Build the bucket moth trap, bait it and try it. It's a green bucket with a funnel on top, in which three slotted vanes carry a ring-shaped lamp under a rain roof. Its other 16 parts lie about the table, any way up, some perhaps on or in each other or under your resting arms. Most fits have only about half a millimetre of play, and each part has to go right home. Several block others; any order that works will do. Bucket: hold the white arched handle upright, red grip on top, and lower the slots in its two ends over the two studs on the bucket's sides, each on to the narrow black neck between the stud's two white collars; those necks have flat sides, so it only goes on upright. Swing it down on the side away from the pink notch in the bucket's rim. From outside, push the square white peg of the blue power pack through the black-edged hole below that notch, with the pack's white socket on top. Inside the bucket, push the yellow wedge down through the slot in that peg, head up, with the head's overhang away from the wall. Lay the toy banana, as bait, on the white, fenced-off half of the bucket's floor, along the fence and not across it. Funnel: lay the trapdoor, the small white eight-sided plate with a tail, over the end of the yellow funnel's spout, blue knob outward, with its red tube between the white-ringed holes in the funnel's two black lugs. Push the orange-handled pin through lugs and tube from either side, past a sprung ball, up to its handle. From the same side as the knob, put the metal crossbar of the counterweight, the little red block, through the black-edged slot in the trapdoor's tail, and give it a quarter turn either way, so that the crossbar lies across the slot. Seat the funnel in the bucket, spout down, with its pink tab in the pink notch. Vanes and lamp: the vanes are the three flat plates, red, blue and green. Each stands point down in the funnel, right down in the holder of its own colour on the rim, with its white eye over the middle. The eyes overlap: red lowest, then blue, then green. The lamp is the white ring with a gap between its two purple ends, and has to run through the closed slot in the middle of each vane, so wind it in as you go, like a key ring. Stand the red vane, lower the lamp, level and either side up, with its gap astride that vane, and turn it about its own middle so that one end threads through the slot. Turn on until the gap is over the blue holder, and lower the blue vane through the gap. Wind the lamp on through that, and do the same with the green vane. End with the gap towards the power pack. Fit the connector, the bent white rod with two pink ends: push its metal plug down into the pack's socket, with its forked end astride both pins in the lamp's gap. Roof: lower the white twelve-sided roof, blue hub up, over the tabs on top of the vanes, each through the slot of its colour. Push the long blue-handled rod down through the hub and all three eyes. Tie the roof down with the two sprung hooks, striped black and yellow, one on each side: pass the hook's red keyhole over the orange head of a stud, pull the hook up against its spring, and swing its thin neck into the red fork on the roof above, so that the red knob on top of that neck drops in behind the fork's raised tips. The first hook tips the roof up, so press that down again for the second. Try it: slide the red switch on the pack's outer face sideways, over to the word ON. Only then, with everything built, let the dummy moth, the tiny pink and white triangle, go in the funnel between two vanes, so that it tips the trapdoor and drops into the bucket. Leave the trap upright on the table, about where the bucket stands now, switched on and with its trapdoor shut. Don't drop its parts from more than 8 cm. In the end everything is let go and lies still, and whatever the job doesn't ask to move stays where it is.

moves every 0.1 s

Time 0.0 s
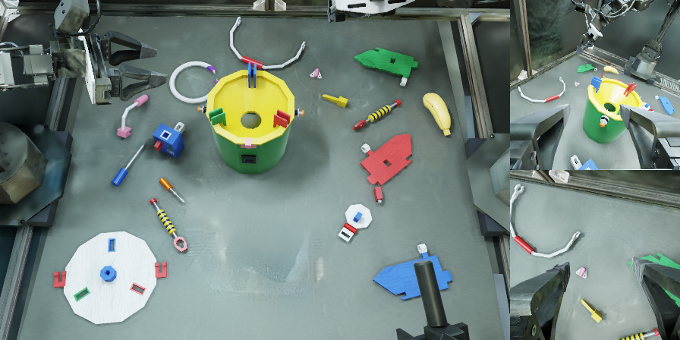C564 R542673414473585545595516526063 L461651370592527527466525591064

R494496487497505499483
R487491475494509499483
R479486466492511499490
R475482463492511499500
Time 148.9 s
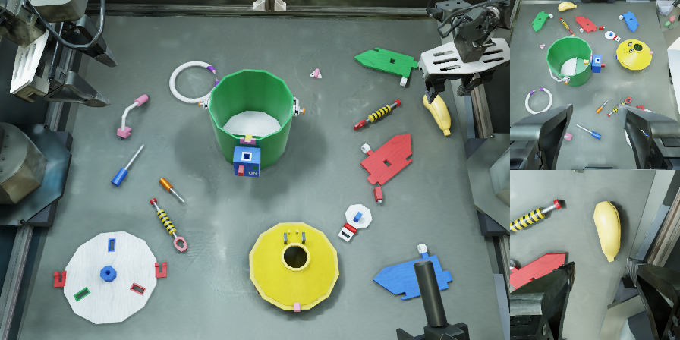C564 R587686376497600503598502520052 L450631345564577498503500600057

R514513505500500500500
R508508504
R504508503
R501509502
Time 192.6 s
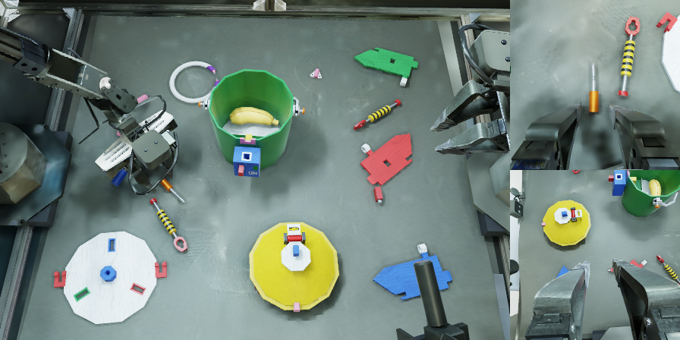C564 R556630322436577502504500600023 L455704341533587463572502569034

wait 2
L502499500
hold
L502499501
hold
L502499501
hold
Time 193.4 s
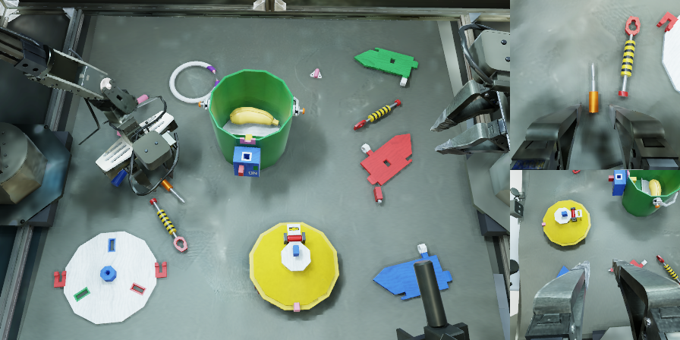C564 R556630322436577502504500600023 L455704341533587463572502569034

hold
hold
L501499500500501500465
L500500500499500500465
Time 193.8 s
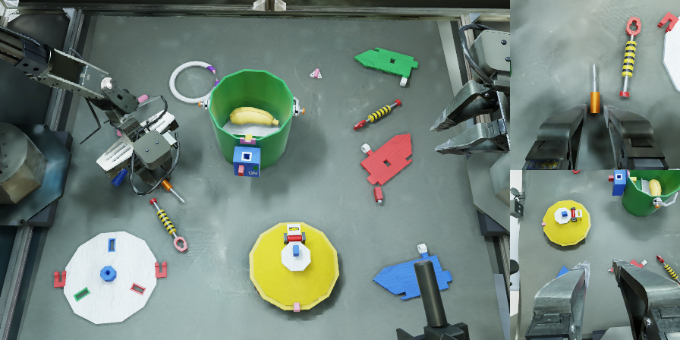C564 R556630322436577502504500600023 L455704341533587463573501569016

L500500500500500500480
L500500500500500500490
L500500500500500500490
L500500500500500500490
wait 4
L500488500
L500477499
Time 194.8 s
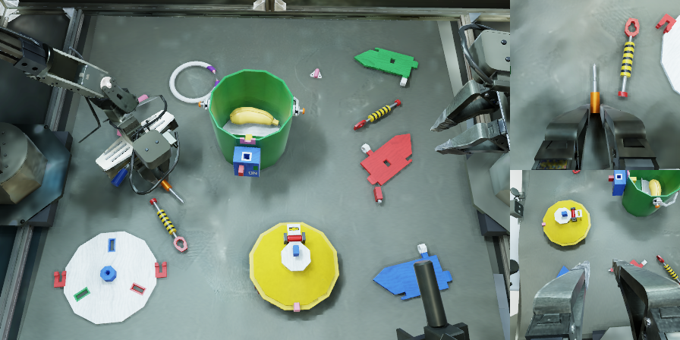C564 R556630322436577502504500600023 L455703341533587463572502569011

L507471495501497499490
L513472491501493499490
L520476482502489499490
L526478478502486498490
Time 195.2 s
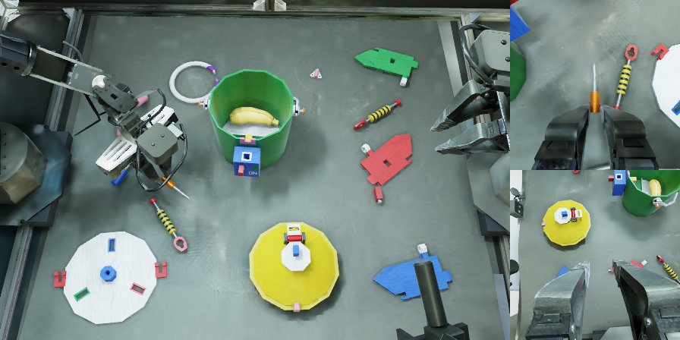C564 R556630322436577502504500600023 L459694336535588467562504578011

L522484482502490497490
R494513496495498502487 L523485483502489497490
R488525492489495504487 L526485481502486497490
R484533493485495507492 L528485478502486497490
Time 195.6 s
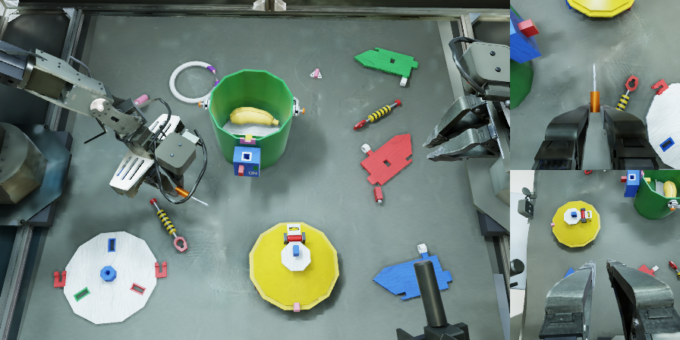C564 R553635319433574493497507600010 L466690329541588475547504588011

R483535493484497508500 L527486479503488497490
R487527493487498507500 L520491486503492497490
R486528493487500507500 L519491488503493497490
R484531492487500508500 L521491487502492497490
